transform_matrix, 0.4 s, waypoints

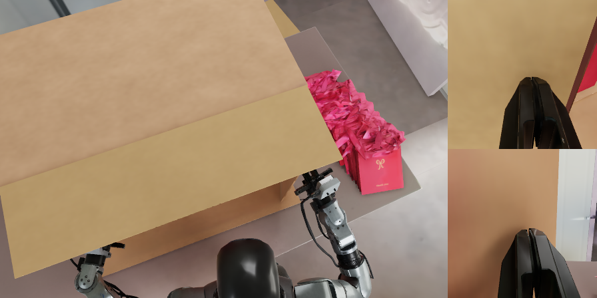R 330 -157 274, 85 41 32, 44 -90 -3, 0. L 231 358 163, 97 -18 -13, -19 -98 -2, 0. Camera 47 50 1117, 35 -2 -94, -6 -100 -1
right matrix: -0.277 0.444 0.852 0.330 -0.166 -0.896 0.413 -0.157 0.947 -0.027 0.321 0.274; gripper: 0.000
left matrix: 0.127 -0.186 0.974 0.231 -0.041 -0.982 -0.183 0.358 0.991 -0.016 -0.132 0.163; gripper: 0.000

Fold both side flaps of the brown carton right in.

right matrix: -0.254 0.564 0.786 0.347 -0.176 -0.826 0.536 -0.086 0.951 -0.002 0.309 0.284
left matrix: 0.160 -0.273 0.949 0.266 -0.088 -0.961 -0.262 0.356 0.983 -0.041 -0.177 0.155
